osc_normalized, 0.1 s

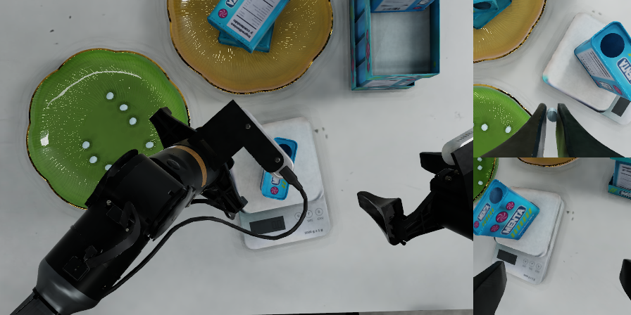R 255 -214 161, 29 49 -82, 42 -83 -35, 99. L 301 11 156, 17 -23 -96, -79 -62 1, 8. Camera 288 -29 805, 0 2 -100, -4 -100 -2

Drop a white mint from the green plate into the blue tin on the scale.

[0.001, -0.013, -0.002, -0.019, -0.041, 0.051, -1.00, -0.020, -0.075, 0.010, -0.018, -0.012, -0.004, 0.91]
